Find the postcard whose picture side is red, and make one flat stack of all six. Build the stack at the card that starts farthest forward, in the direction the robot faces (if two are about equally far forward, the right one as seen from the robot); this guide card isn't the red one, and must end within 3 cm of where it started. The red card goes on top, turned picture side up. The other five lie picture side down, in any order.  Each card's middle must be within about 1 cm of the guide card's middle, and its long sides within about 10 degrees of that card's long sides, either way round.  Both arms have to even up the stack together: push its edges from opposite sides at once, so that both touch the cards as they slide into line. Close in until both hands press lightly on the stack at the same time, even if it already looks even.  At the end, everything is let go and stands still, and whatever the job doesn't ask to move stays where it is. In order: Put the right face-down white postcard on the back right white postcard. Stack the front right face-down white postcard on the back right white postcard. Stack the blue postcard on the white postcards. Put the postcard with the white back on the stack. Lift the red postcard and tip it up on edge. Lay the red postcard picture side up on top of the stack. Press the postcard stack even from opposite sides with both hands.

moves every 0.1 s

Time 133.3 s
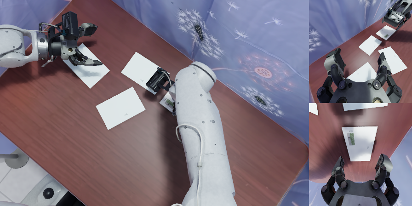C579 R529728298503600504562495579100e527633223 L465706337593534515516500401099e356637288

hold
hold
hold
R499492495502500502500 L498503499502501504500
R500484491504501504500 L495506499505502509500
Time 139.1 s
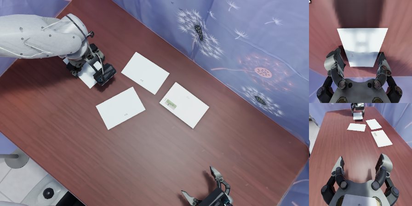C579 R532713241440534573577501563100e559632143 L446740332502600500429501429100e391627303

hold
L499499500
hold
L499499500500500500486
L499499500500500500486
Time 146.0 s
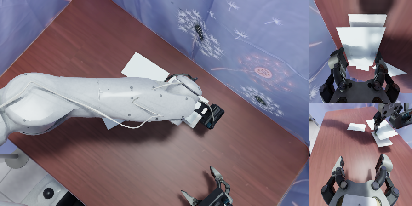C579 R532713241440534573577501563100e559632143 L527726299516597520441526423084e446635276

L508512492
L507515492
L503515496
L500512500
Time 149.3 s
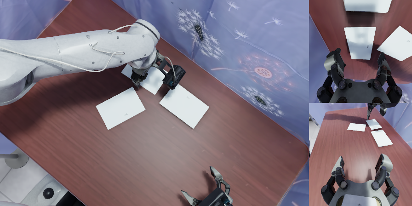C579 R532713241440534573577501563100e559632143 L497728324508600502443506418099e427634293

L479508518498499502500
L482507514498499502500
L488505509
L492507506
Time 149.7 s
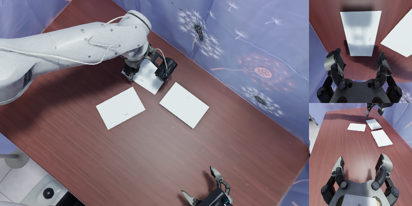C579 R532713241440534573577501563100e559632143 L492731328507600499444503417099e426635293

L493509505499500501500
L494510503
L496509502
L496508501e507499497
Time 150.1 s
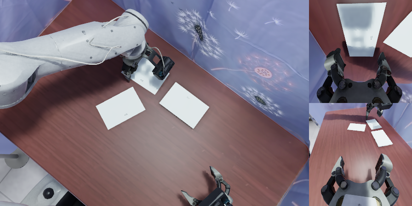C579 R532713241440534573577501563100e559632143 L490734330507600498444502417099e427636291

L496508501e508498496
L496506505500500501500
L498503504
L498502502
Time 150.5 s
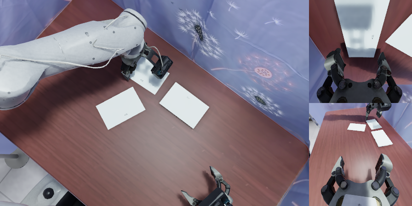C579 R532713241440534573577501563100e559632143 L489736331506600497445501417099e429636290

L499502499
L499502499
L499502499
hold
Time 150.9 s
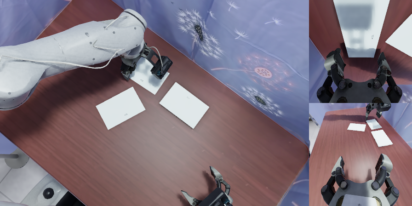C579 R532713241440534573577501563100e559632143 L488736331506600497445501417099e430636290

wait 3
L501503499
L501505499
L501505499
L500506500
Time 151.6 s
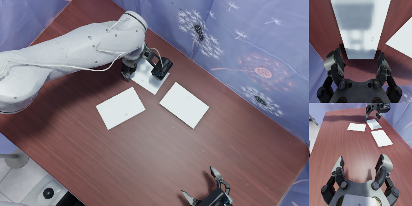C579 R532713241440534573577501563100e559632143 L489738330506600497444501417099e432637288

L500507500
L500505499
L500503500
L500502500
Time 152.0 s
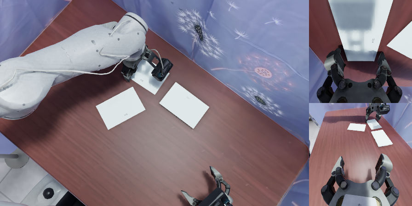C579 R532713241440534573577501563100e559632143 L489740330506600497444501417099e434639285

L500503500
L500503500
L500503500
L499503500
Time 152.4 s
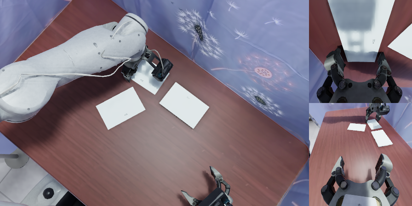C579 R532713241440534573577501563100e559632143 L489740330506600498445502417100e435640284

L500500500
hold
hold
hold
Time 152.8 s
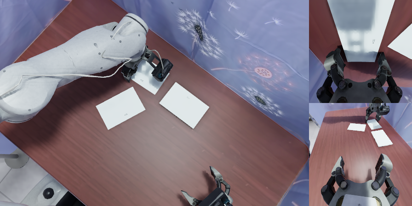C579 R532713240440534573577501563100e559632143 L489740330506600498444501417100e435640284

L501499500
L501498500
L500498501500500500486
L500499502500500500486
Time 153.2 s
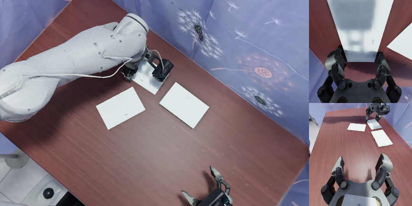C579 R532713240440534573577501563100e559632143 L490740330506600497444501417092e435640284

L499499502500500500481
L499500500500500500488e496499504
L499501500500500500493
L499501500500500500493
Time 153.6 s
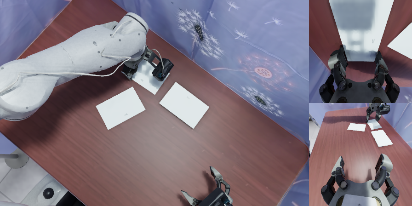C579 R532713240440534573577501563100e559632143 L490739330507600497444502417084e434639285

L499501500500500500493
L500494499
L501488499
L512475492504502496490
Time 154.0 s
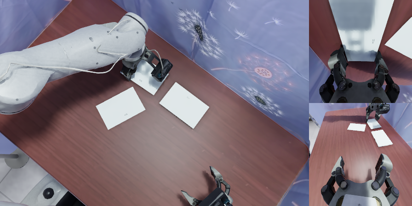C579 R532713240440534573577501563100e559632143 L489737330506600499444503417084e431636289

L524465486507504494490e471469530
L529462476506506493504
L529464478508506494500
L516479487504504497490
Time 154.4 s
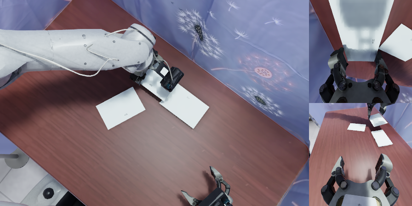C579 R532713240440534573577501563100e559632143 L499725322514599508440515421084e423627297

L508490495
L502497502500500499504
L501497502
L501497502
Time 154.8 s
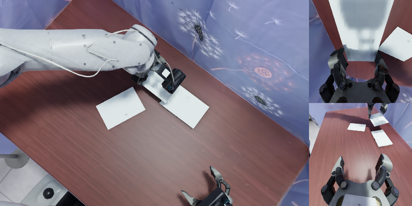C579 R532713240440534573577501563100e559632143 L500724321514599508439515422084e423626297

L501497502
L502498501501500499490
L501499501501500500504
hold
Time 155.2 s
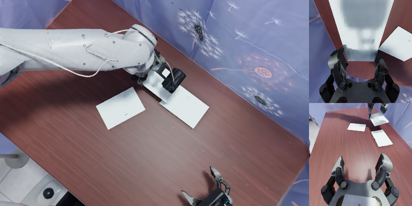C579 R532713240440534573577501563100e559632143 L500724322515599509440516422084e423626297

hold
L501499499500500500490
L501499499500500500504
hold
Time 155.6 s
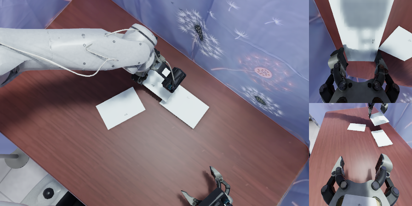C579 R532713240440534573577501563100e559632143 L500724322515599509440516422084e423626297

hold
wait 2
L511501490
L523502480
L518503483
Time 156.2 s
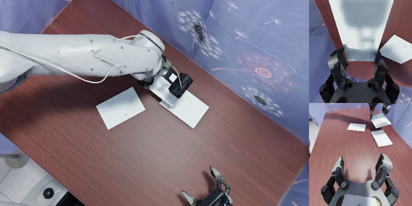C579 R532713240440534573577501563100e559632143 L506723317515599509439516422084e428627294

L516504485
L520504484
L528504475
L527507475
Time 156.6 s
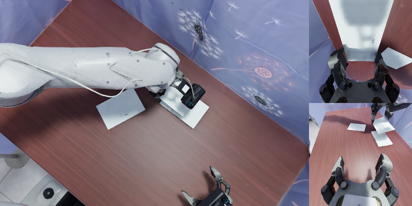C579 R532713240440534573577501563100e559632143 L515725309515599509439516422084e436629288

L525511477499499500500
L518510483
L512514488
L509520492
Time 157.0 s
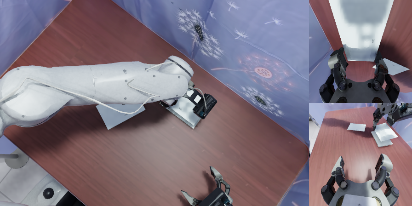C579 R532713240440534573577501563100e559632143 L523729303515598508440516422084e444633280

L504521494
L499517498
L497509502501499501517
L498504502501499501517
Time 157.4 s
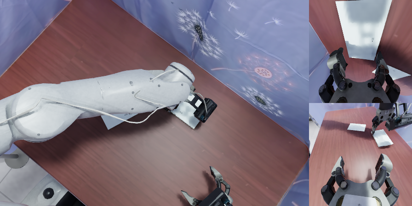C579 R532713240440534573577501563100e559632143 L523734302515599508440515421092e447637273

L499502501500500500512
L498502501
L497502501
L497501502
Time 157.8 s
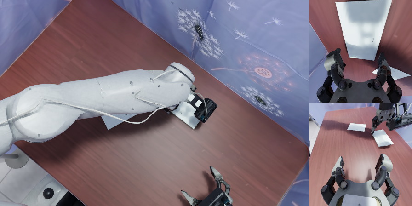C579 R532713240440534573577501563100e559632143 L523734302515599508440515421099e447637273

L498501501
L499495501
L500488501
L502478501
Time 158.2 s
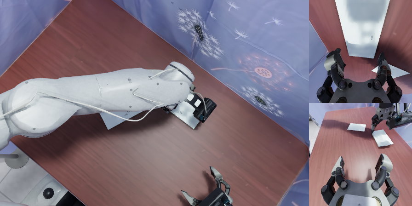C579 R532713240440534573577501563100e559632143 L523732302514599508440515421099e446635276

L502473500
L502482500
L502493500
hold
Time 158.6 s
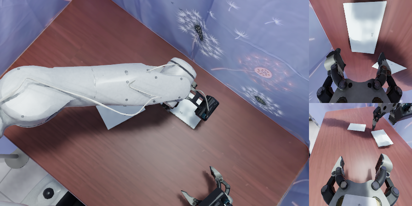C579 R532713240440534573577501563100e559632143 L523726302515599508440515422099e443632281

hold
L492499498499494500500
L484500497498488500500
L477501496496485501500
L474501494496483501500
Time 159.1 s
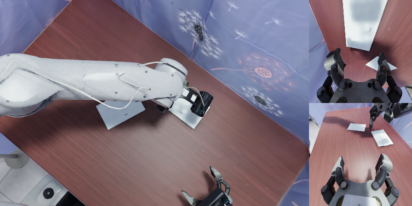C579 R532713240440534573577501563100e559632143 L516726301512599508456513411099e437632286

L472502493496482501500
L471502492495482501500
L471502493496482501500
L471503494496482501500
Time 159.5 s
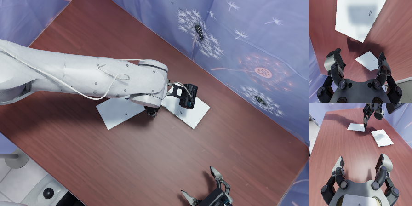C579 R532713240440534573577501563100e559632143 L504727299509599506482508402099e426633293

L472503492496482502500e474510509
L471502493497482502500e474510507
L473502492497482501500
L471503493497481502500
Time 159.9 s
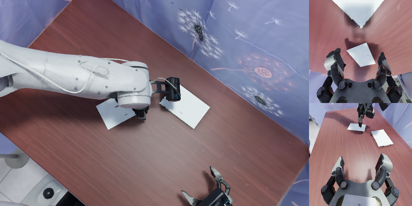C579 R532713240440534573577501563100e559632143 L493727297505600505511504401099e416636296

L471503493497481502500
L472503493497482502500
L474505494498483502500
L478506495498486501500
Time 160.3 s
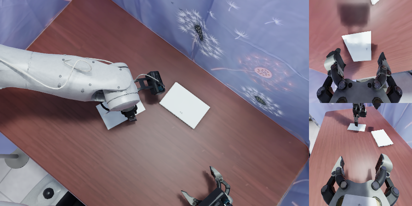C579 R532713240440534573577501563100e559632143 L482729295501600503536502407099e408638298

L482507495498489501500
L490504497499494501500
L495506497499498500500
L497508498500498500500
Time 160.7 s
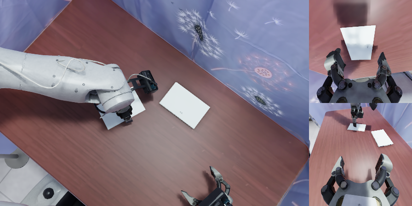C579 R532713240440534573577501563100e559632143 L478731294501600502544501410099e404640298

L495510498500497500500
L496509499
L496508499499498501500e501500500
L497507500e502500500
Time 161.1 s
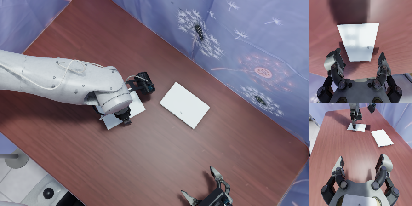C579 R532713240440534573577501563100e559632143 L476735294500600501547501412099e404641297

L498507501501498500500
L499505500
L498503499
hold
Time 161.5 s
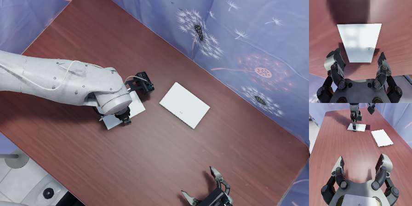C579 R532713240440534573577501563100e559632143 L476736294500600502548501412099e404641297

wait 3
L500503500
L499506501
L499506501
L500506500
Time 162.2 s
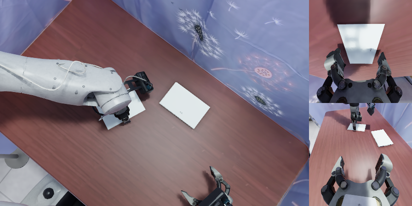C579 R532713240440534573577501563100e559632143 L475738294500600502548501413099e403642297

L501507500
L500506500
L500504499
L501503499
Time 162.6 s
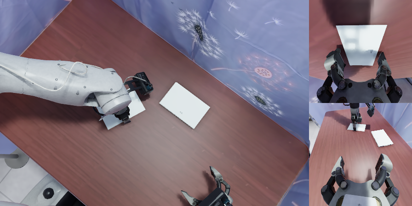C579 R532713240440534573577501563100e559632143 L475740295500600502548501413099e404643296

L501503499
L501503500
L501503499
L501503499
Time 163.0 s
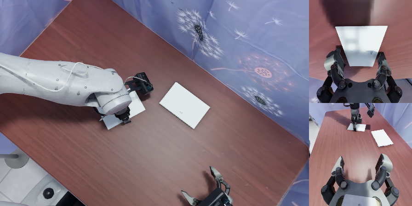C579 R532713240440534573577501563100e559632143 L476740295500600502548502412100e404643296

L500500500
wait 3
L500499500
hold
L500499500500500500486
L500498500500500500486
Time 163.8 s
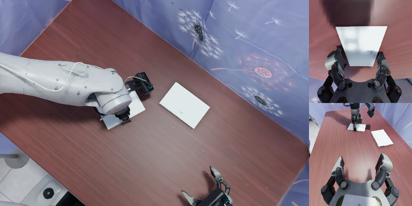C579 R532713240440534573577501563100e559632143 L476740295500600502548502412093e404643296

L500499500500500500481
L500500499500500500488
L500501499500500500492
L499501499500500500493
L499501499500500500493
L500494498
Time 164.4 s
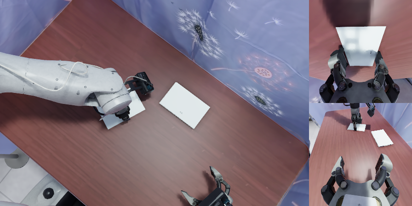C579 R532713240440534573577501563100e559632143 L476739295500600502548501412084e404642297

L501488498500501500490
L511475491500508500490
L520466483500514500504
L527465477500516499500
